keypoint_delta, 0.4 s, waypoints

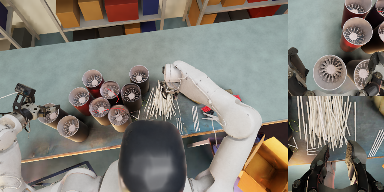R 132 964 381, 0 100 0, 100 0 -2, 33. L -448 810 297, 32 59 75, 92 -2 -38, 120. Camera 1077, -1 93 36, 100 1 0

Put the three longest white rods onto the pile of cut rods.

done
